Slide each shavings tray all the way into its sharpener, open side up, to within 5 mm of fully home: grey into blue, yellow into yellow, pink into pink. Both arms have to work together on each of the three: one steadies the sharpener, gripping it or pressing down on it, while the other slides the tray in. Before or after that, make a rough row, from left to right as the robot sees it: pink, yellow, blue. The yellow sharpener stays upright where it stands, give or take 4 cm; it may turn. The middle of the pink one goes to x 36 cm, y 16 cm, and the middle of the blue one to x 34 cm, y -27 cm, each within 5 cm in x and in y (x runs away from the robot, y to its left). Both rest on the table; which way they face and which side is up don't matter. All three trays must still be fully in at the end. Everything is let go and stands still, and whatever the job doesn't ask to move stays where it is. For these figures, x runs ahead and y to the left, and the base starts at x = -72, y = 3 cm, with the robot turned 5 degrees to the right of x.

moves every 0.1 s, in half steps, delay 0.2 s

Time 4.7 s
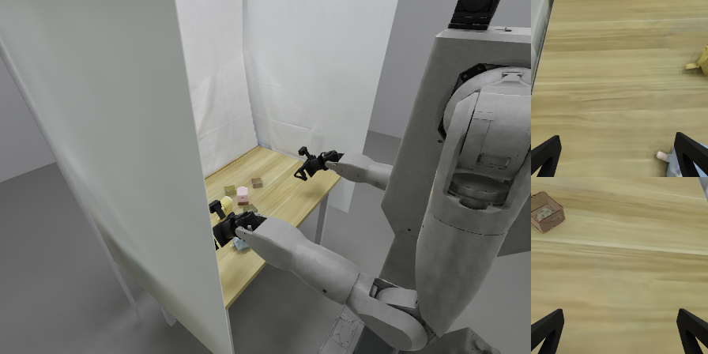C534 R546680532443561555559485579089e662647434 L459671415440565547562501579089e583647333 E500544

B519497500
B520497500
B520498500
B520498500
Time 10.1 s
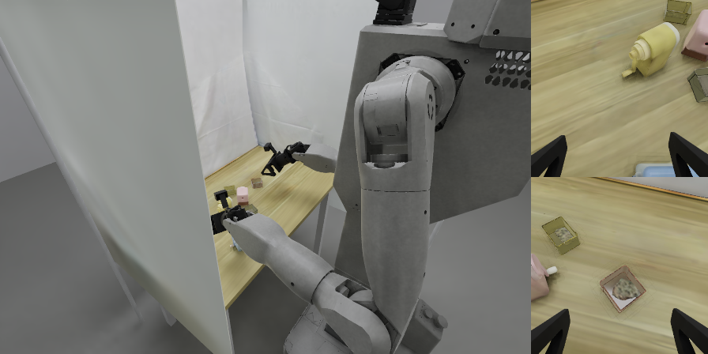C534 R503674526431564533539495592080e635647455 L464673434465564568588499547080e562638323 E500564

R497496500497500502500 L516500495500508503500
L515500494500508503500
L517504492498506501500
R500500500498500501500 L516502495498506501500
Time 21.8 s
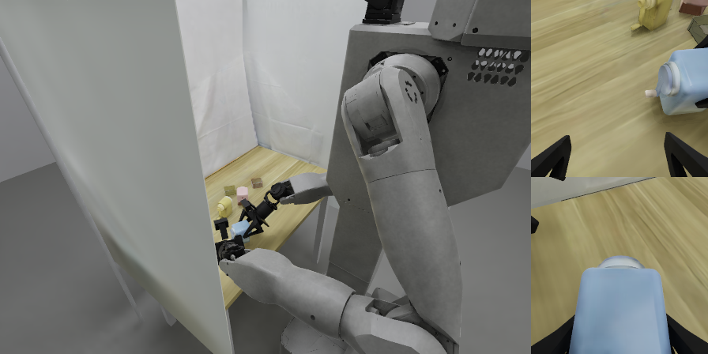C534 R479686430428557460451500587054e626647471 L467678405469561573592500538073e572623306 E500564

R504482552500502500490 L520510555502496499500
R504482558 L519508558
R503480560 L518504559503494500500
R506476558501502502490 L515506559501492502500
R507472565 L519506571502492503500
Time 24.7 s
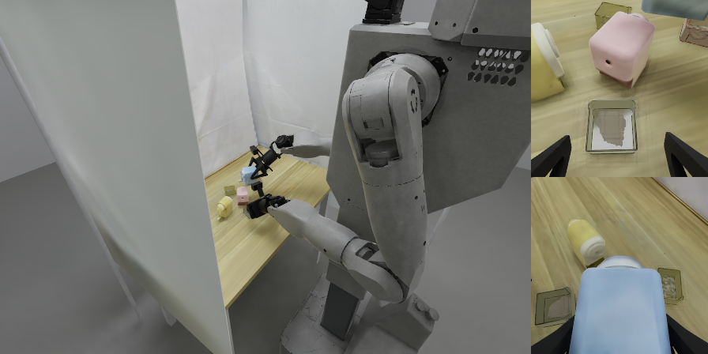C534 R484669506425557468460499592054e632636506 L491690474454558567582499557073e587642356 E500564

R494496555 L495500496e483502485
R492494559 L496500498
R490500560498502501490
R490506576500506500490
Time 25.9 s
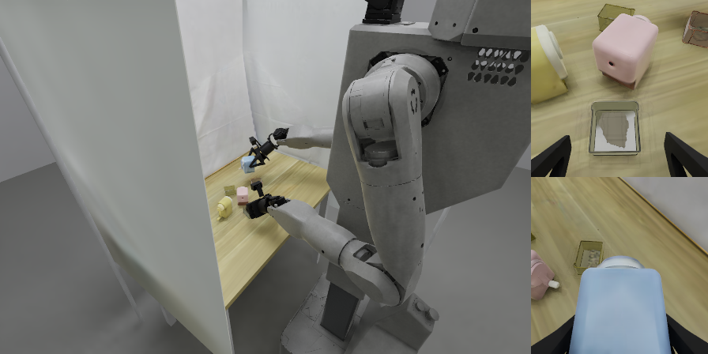C534 R480675540423558472465499594054e622631516 L491690474453557567582500558073e585643354 E500564

R478520537
R478520534500504503490
R475528534
R476536541
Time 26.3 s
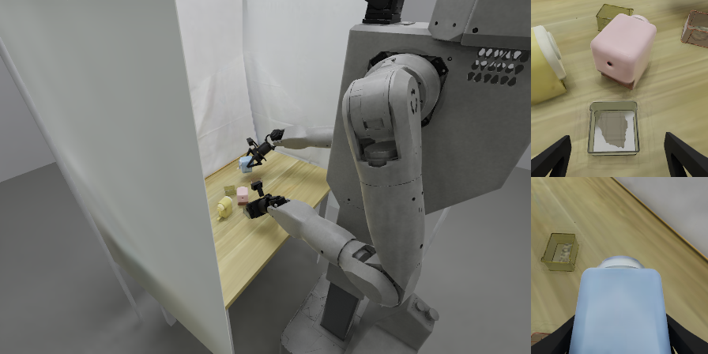C534 R476681549423558474468499595054e615630517 L490690473453557567582500558073e584643354 E500564

R483518523
R484512515500502500490
R486516511
R490522510
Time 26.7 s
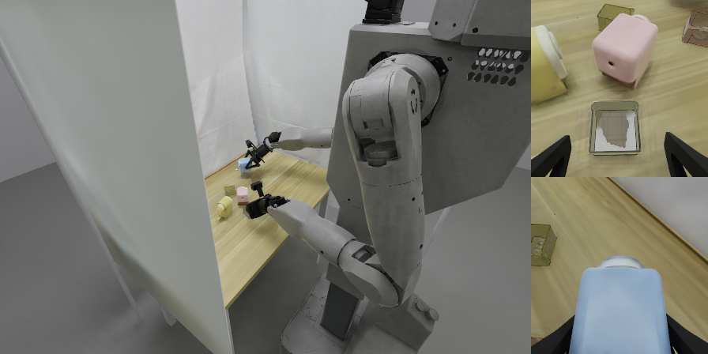C534 R474687555422558475469499595054e608629517 L490690473453557567582500558073e584643353 E500564

R490520507
R491512504
R491508502
R492508499
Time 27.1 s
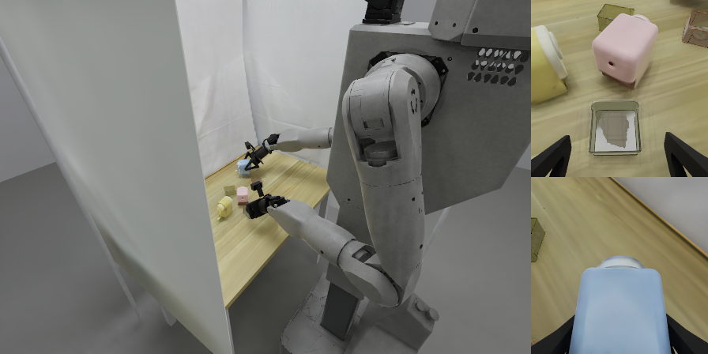C534 R473691557422558476470500595054e605628517 L490690473453557567582500558073e584643353 E500564

R493512498
R494514499
R494510499
R494502499
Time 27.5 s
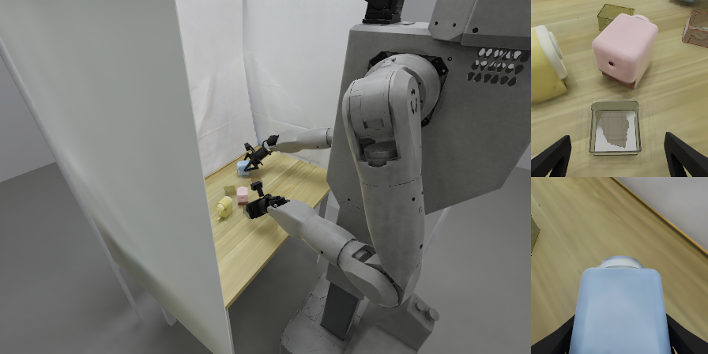C534 R472694558422558476470500595054e602628516 L490690473453557567582500558073e584643353 E500564

R496498498
R495498496
R495498496
R496498498
R496498498
R496498498
R497498500
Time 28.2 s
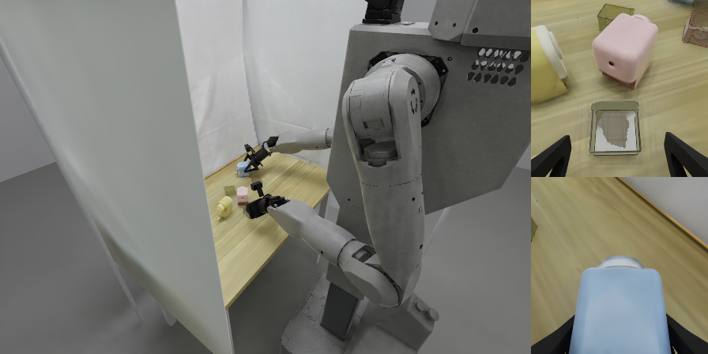C534 R472695558422558475470500595054e601628516 L490690473453557567582500558073e584643353 E500564

hold
hold
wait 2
R500500500500502500524 L492518509
R500500500500502500524 L483538518500498500500
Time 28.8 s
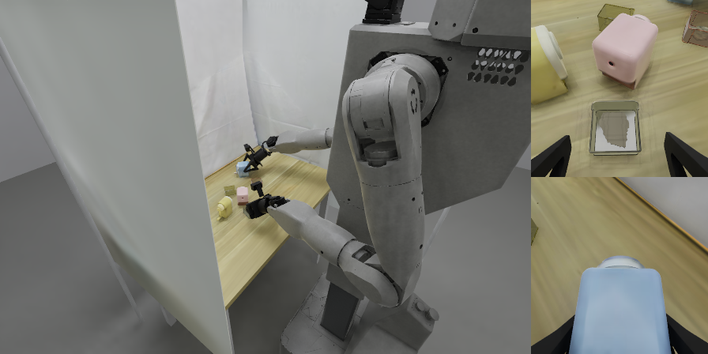C534 R472695558422558475469500595054e601627516 L490690473453557567582500558073e583643354 E500564

R503502498500500500517 L478546524
L479538529
R514482505 L483528528
R526462508 L487524525
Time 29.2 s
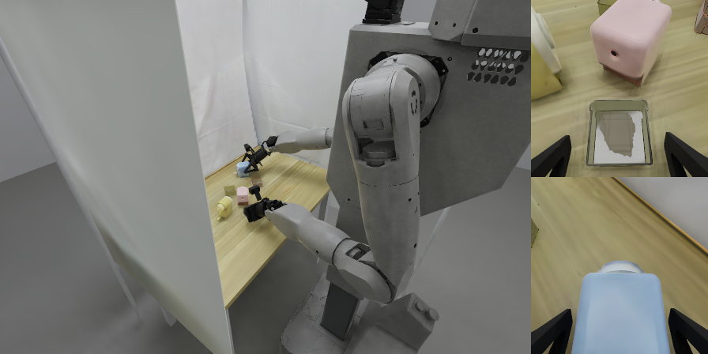C534 R471694557422557475469499595076e602628516 L487697476452558566581501558073e581644357 E500564

R536446511500506500500 L494512515500498500466
R548446526502512496500 L499502508500498500466
R541464517502508496500 L502496503502500499480e490500493
R530470507502514493500 L502498503502500499493e489500488
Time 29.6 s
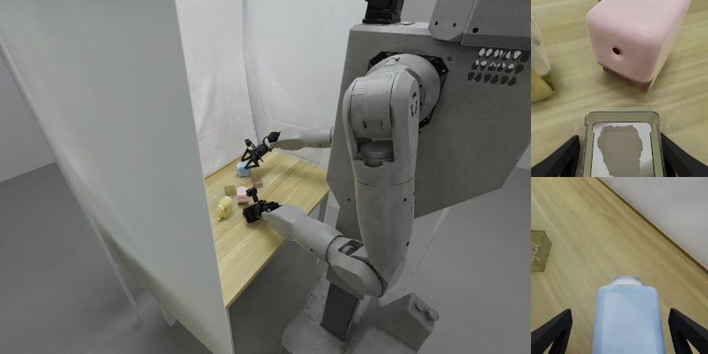C534 R475683558421557478473500596076e609629517 L484702479451558566581501559047e578645361 E500564

R527472509501524492500 L500498500500502500493
R517474492499516496500 L496498498500500503493
R511494492499506496500
R506506498
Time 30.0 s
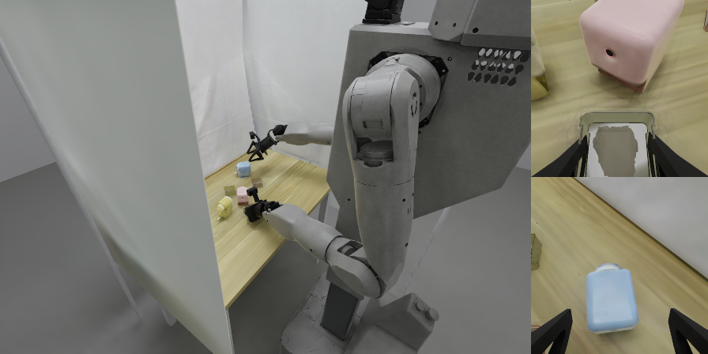C534 R479677561421560487483499599076e617629518 L485702479452558566581500559047e577645360 E500564

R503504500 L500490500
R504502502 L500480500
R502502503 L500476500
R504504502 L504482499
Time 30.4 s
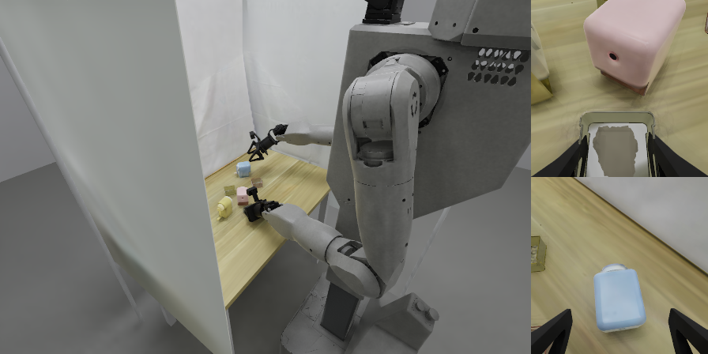C534 R480677560421561488485500599076e619630517 L484699479451557566581500559047e577645360 E500564

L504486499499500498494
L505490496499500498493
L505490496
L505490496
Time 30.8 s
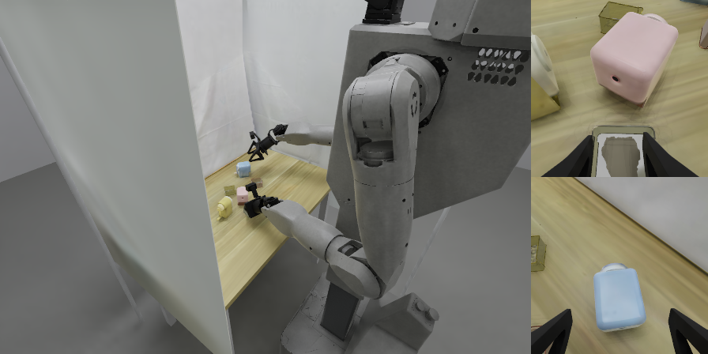C534 R480677560422561488485500599076e619630517 L484695480451557566581500559039e577645360 E500564

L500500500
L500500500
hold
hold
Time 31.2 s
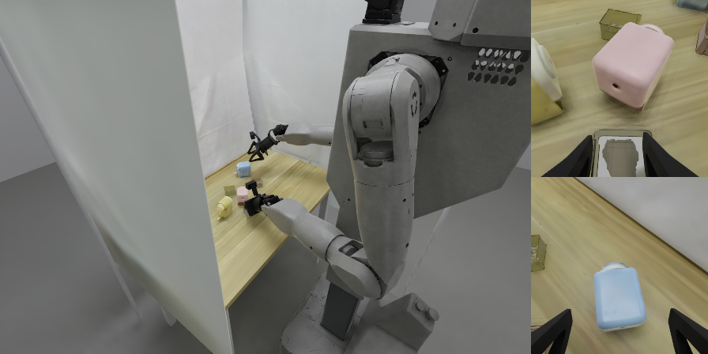C534 R480677560422561488485500599076e619630517 L484694480451557566581500559039e577645360 E500564

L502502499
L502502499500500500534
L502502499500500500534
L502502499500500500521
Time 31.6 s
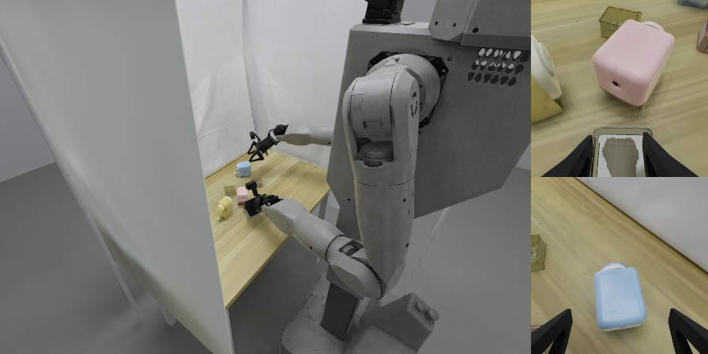C534 R480677560422561488485500599076e619630517 L484694480451557566581500559045e577645360 E500564

L500500500500500500505
L509518496
L517538489500504500500
L513544498
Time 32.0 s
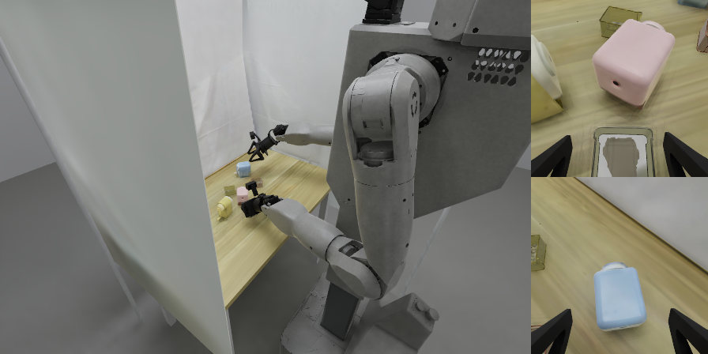C534 R480677560422561488485500599076e619630517 L484694480451557566581500559072e577645359 E500564

L504544505
L497520510500500500467
L496500511501500502467
L500496507502500499480
